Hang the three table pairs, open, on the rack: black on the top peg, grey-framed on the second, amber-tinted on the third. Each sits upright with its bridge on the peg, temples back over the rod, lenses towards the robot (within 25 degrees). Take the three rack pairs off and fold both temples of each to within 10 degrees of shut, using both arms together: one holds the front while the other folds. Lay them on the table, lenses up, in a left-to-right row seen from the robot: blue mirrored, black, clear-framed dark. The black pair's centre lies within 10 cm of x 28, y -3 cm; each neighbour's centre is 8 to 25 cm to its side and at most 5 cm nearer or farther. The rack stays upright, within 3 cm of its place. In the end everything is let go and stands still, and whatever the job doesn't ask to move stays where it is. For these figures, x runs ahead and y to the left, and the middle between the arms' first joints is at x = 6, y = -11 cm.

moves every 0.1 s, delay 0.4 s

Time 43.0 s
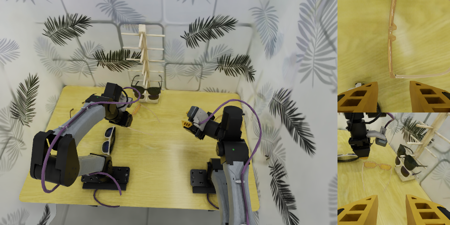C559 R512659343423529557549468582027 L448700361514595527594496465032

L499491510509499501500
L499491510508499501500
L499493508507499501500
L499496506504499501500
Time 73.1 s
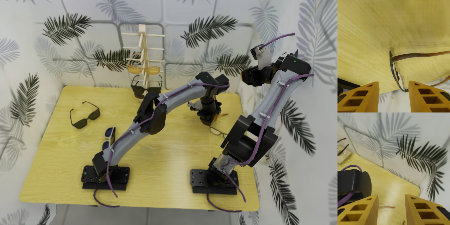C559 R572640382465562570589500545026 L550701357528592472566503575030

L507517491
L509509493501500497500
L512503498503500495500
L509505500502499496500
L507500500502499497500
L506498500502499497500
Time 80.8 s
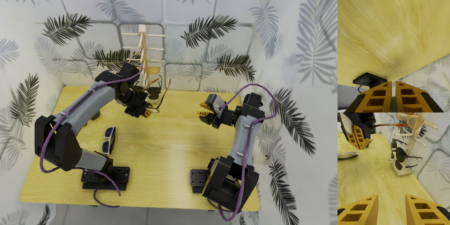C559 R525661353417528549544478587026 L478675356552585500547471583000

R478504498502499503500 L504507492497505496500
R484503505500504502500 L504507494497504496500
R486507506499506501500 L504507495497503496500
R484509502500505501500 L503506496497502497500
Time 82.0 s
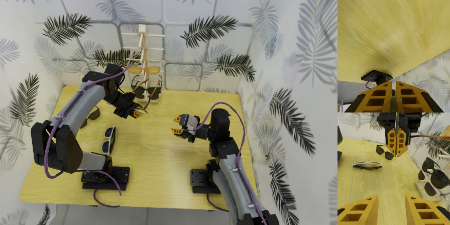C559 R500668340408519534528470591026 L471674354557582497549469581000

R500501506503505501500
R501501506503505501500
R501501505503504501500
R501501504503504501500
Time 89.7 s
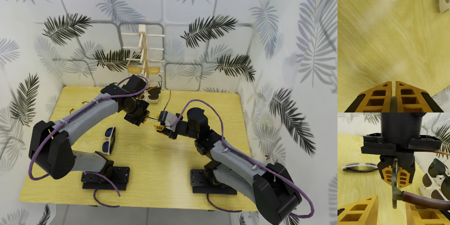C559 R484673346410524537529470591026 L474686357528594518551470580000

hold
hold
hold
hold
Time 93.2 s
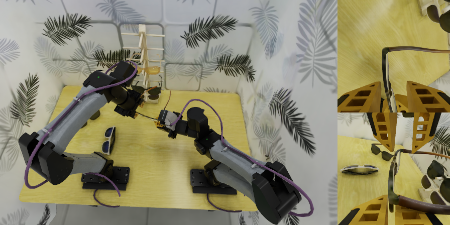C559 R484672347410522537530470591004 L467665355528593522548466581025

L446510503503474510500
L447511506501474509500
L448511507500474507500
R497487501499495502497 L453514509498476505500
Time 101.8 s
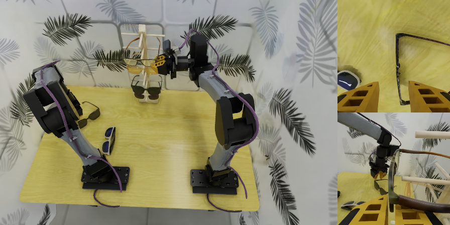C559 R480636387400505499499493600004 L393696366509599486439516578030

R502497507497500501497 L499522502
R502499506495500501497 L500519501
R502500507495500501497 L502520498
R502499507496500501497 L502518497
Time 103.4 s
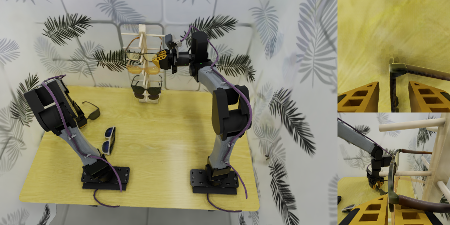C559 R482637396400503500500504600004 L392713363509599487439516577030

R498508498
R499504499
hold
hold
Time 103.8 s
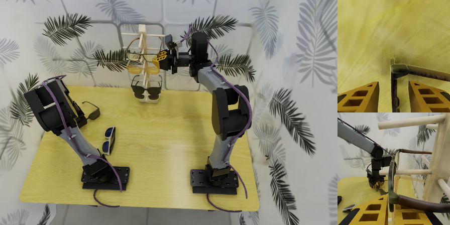C559 R482638396400503500500505600004 L392713363510599487439516577030

hold
hold
hold
R500501500500500500514 L500500500500500500470
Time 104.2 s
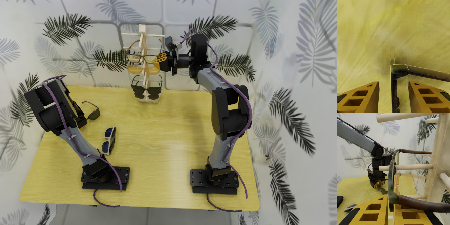C559 R482640395400503500500507600004 L392713363510599487439516577030

R500500500500500500509 L500500500500500500470
R500500500500500500506 L500500500500500500489
hold
hold
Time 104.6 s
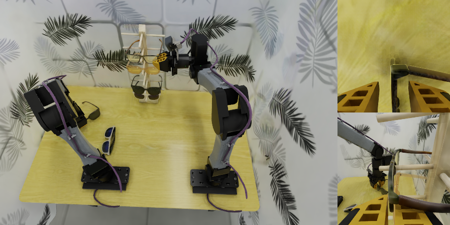C559 R482640395400502500500507600006 L392713363510599487439516577011

hold
hold
R500500500500500500509
R500500500500500500509
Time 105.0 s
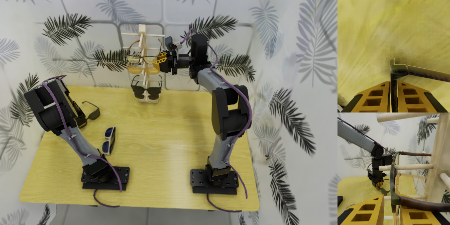C559 R482640395400502500500507600013 L392713363510599487439516577005

R500500500500500500506
hold
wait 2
R508501500500503500500 L499487492
R516501500500506500500 L499474484
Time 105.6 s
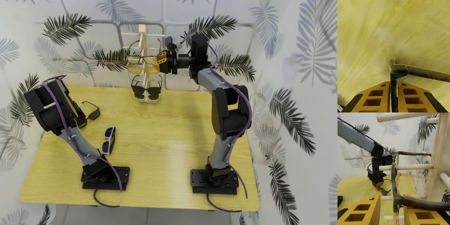C559 R482640395400502500500507600022 L392713363510599487439516577005

R518500499500507500500 L499468480
R524493498503509500500 L504457475501502500496
R527486495506511500500 L510453472502505500496
R521481493507509500500 L511462476501505499496
R519483482510507497500 L521469476501508498496
R516487470512506493500 L529476477502512497496
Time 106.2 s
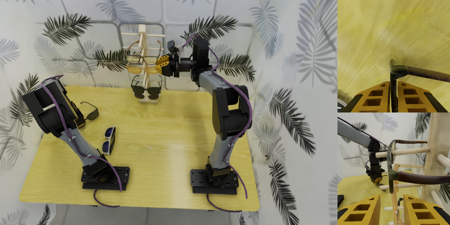C559 R485645396400503503503512599022 L391710361510599487439516577005

R516493466511505492500 L531478479503513497496
R514499462510506491500 L534477482506515498496
R512509460509506490500 L537479486507516498496
R510515459507506490500 L539481485506517498496
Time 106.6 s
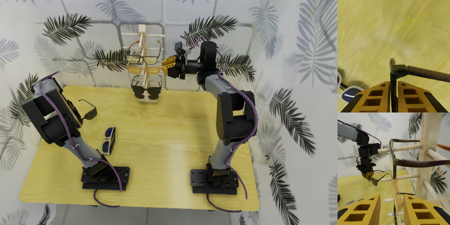C559 R492643392401505510511507599022 L395700355509599490443514581005

R507517460507507490500 L539481486507517498496
R505519460508508490500 L539482486507517498496
R503522461507508491500 L538483486507516497496
R501522463508508491500 L538483487507516497496
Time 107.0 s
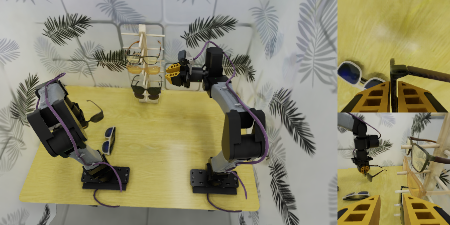C559 R495644380402511515515497599022 L405695351509599494457509590005

R499522464508508492500 L538483489507516497496
R497522464508508492500 L538484489506516498496
R498520465509508492505 L538484491507516498496
R498518467510509492505 L538485491507515497496
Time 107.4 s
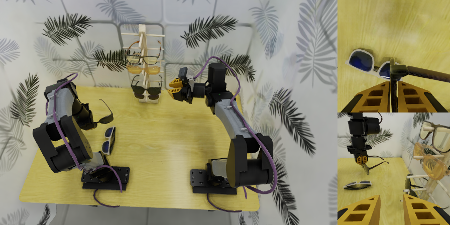C559 R497651367404517524523490597022 L416691349510600500473502596005

R499519468510509492500 L537485492507514497496
R500522468508510492500 L536485494507513497496
R501524469507511492500 L536485496507512497496
R502526470505512493500 L535484499507511497496
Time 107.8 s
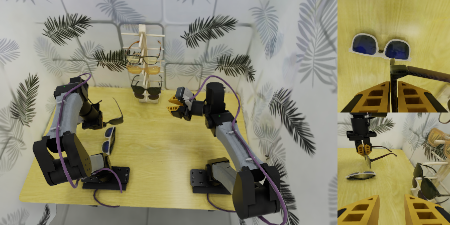C559 R496659355407522530527484595025 L426688348511599505490496599005

R504519484502511495500 L538482503509512497496
R507513498499510496500 L540478508511513496496
R507508507497509497500 L535477512512510496496
R506505506498506498500 L535475517514510495496
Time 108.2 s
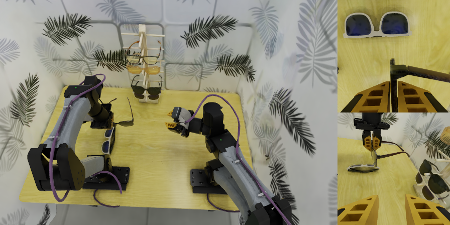C559 R494666340410523537530469590026 L440685347514599507512491599005

R504503503498504499500 L536477518513510495496
R504502502499503499500 L536478519513510495496
R502501501 L525481518511506496496
L521482517511504496496
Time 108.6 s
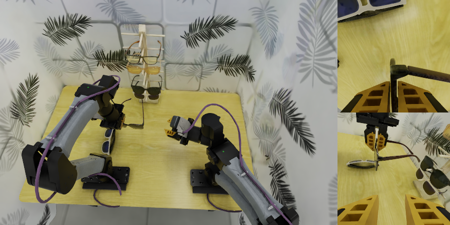C559 R495668339413524542534467588026 L450683347516598507527488596005

R501498499 L520482516510504496496
R500497499 L521482515511505496496
R500497499 L519482516510504496496
R500497500 L517482515510503496496
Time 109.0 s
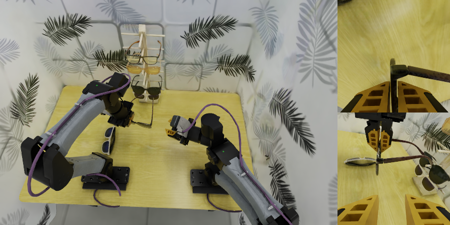C559 R496669340414526544536469588026 L458681349520598510538483591005

R500498500 L516482515510503496496
R499498499 L515483514510503496496
R499498499 L515483513509503496496
R499498500 L515483514509503496496
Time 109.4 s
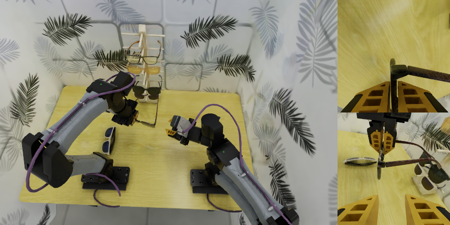C559 R496669340414526545536468588026 L463679351522597511544480588005

L513483513509502496496
L510484512509501496496
L508485511508500497496
L508485511508500497496
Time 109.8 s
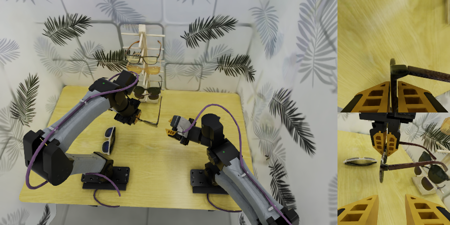C559 R496669340414526545536468588026 L466679351523597512547478586005

L507485511508500497496
L507485511508500497496
L505487510507500497496
L503491507505499498496
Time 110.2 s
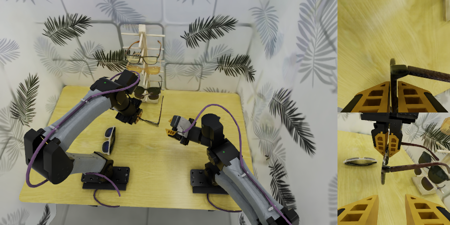C559 R496669340414526545536468588026 L467678352523596512547478585005

L500495504504499499496
L499497502
L499497501
L499498499
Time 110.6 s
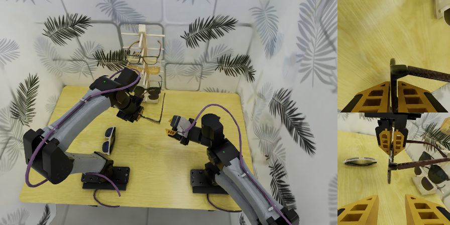C559 R496669340414526545536468588026 L469676354526595516548473584005

R500498500
R500498500
R500498500
R500498500
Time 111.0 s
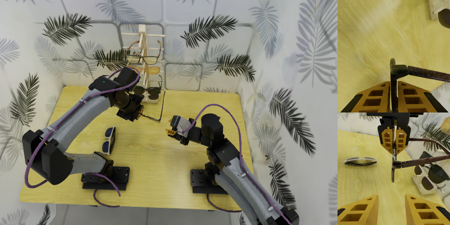C559 R496669340414526545536468588026 L469675355526595519547470583005

R500498500
R500498500
R500498500
R500498500
R500498500
R500498500
R500498499
R499498499
R499498499
R493498503499499501500
R487498508
R482500511498499501500
R482500513
R489495512501502502500
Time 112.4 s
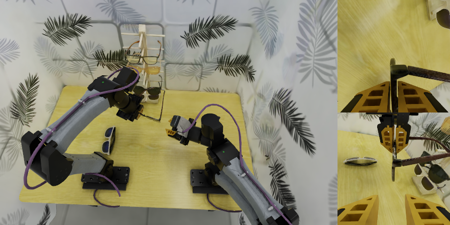C559 R496669340414526545536468588026 L469674355526594520547470583005

R490492511502503502500
R490493510503503502500
R489496509502502501500
R493498508501503501500
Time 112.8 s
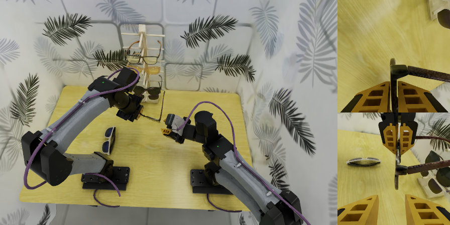C559 R491672341413529540533472590026 L468675355526595520547470583005

R495497508501503501500
R494497507502503501500
R492499507
R492500507
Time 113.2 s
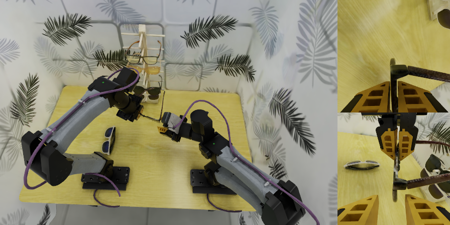C559 R488671343413527541533472590026 L468675355526595520547470583005

R494499507
R497498506
R498496504
R498497503
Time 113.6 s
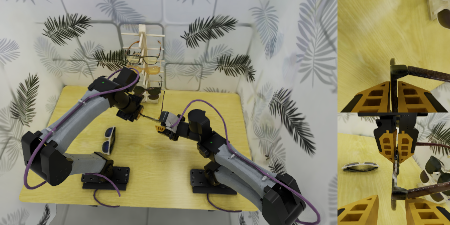C559 R485671344413527541533471590026 L468675355526595520547470583005

R499498503
R499499502
R499498502
R499498501
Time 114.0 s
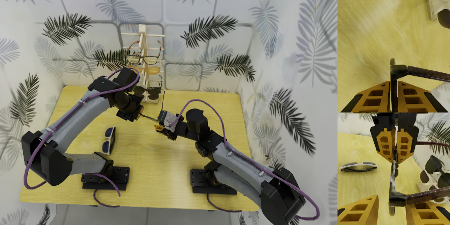C559 R485672345413527542534471589026 L468675355526595520547470583005

hold
hold
hold
hold
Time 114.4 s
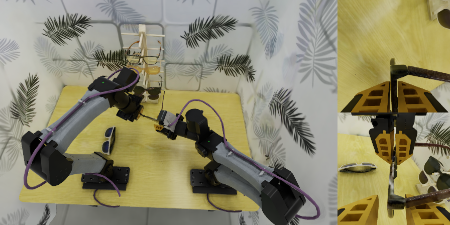C559 R484671346413526543535471589026 L468675355526595520547470583005

R500501500499499500474
R500501500499499500474
R500500500500499500491
hold
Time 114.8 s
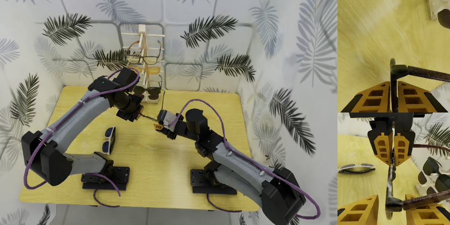C559 R484671346414526543536470589026 L468675355526595520547470583005

hold
hold
hold
hold
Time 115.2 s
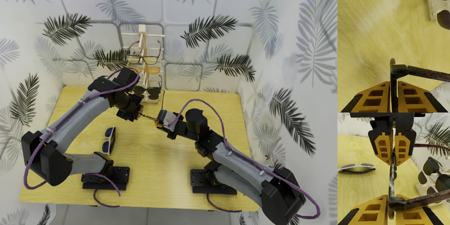C559 R484671346414526543536471589005 L468675355526595520546470583005

L500500499499501501522
L500500499499501501522
L500500499499501500515
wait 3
L494486497
L490472495500499501500
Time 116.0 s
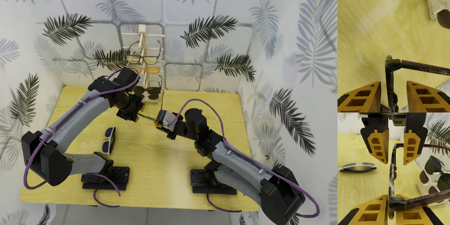C559 R484672346413527542535472589005 L469675355526595520547470583025

L488464494
L476469497502494502495
L462479498502489504495
L453490500503484506490
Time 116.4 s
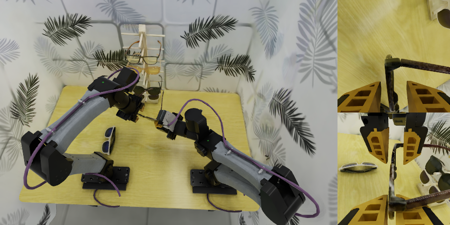C559 R484672346413527542535472589005 L468673354525595519548470583025

L451496504505483507492
L460499505506486507500
R498486500499496501496 L461504506505487508494
R497471501498493503496 L462507506504487508495
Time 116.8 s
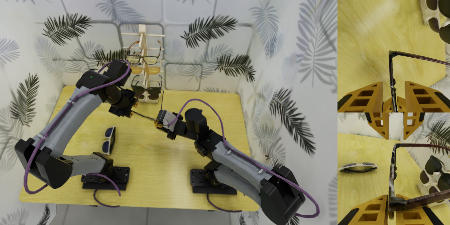C559 R484672346413527542535472589005 L462665354524594523542469585019

R495460500497489505496 L459508508504485508500
R493462497495486504496 L459506509506485508493
R492471493492484502496 L459505511507485508492
R491475492491484501496 L459504513508486508500
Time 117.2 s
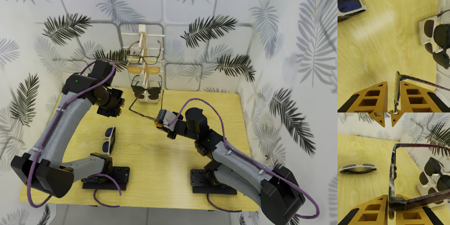C559 R484669346413525542534471589005 L450663355516594530531466589008

R491476492490483501496 L471502513507490507500
R492475492489483501496 L483500511506495506500
R493473492490484502496 L491498509505498504500
R493472494490484502496 L493499508504498503500
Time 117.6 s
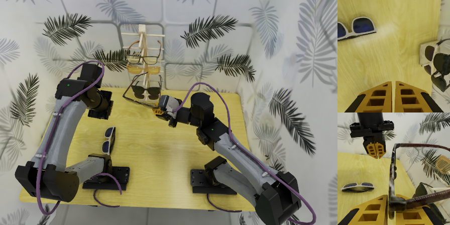C559 R483649348407515533528470591005 L438666355505594533518466592000

R493473497489484502496 L494499507504498503500
R494480500488486501496 L494499507504498503500
R496485509489488500496 L494499506503498502500
R498488518489489500496 L496499504503498501500
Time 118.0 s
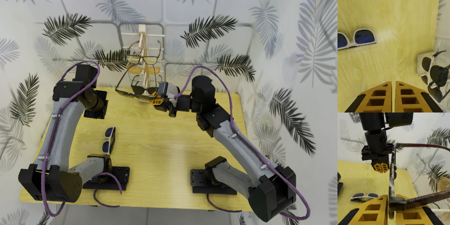C559 R480634348402511518514472595005 L434666356501594535515465592000

R499497517489492499496 L497499502
R500503522490494498496
R500506526491496497496
R501506528492497497496
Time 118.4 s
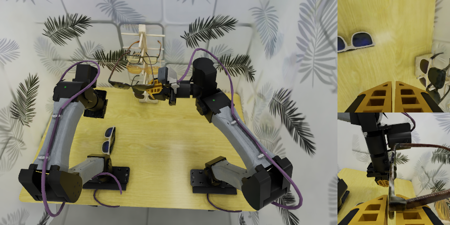C559 R479622352401508506504473596005 L432666358498593538515463592000

R502507532493498497496
R502506533493498497496
R502504535494498498496
R502505535494498498496
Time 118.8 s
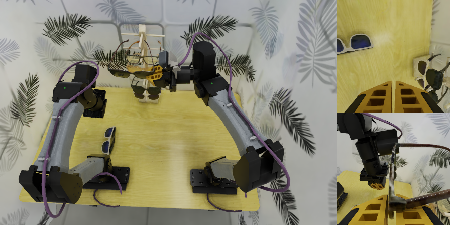C559 R479619360400508504501474596005 L432666358498592539514462591000

R502509532493498498496
R501510529493498497496
R501513519492498497496
R500516517491498498496
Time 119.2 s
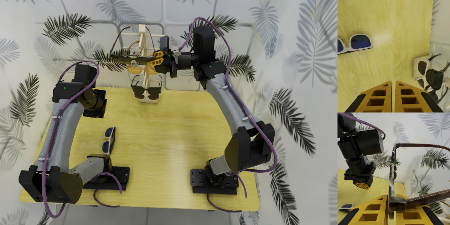C559 R480615372400508504502471596005 L432666358498592539514462591000

R500518516489498498496
R500518518489498498496
R500518515489499498496
R499518512489499498496
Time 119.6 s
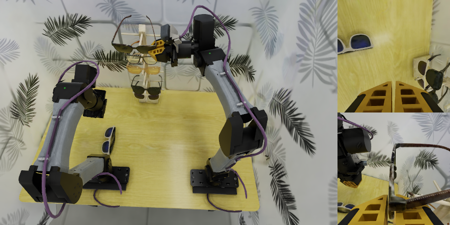C559 R481613381400508504501468595005 L432666358498592539514462591000

R499518510488498498496
R499517511488498498496
R500519512487499498496
R500520512487499499496
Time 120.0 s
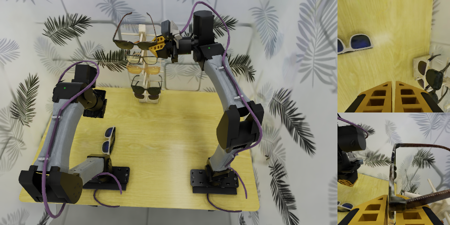C559 R481613385400508504501468595005 L432666358498592539514462591000

R499520510488499499496
R499519508488499499496
R498517506489499499496
R498515505490499499496
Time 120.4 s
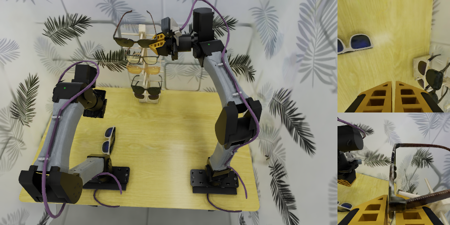C559 R481612388400509503500469595005 L432666358498592539514462591000

R498515504490499499496
R498515505489499499496
R498516504489499499496
R499515504490499499496
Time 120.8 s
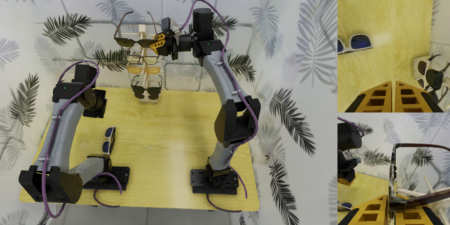C559 R481613389400509503500470595005 L432666358498592539514462591000

R499511501492499499496
R500506499495499499496
R500502499
hold
hold
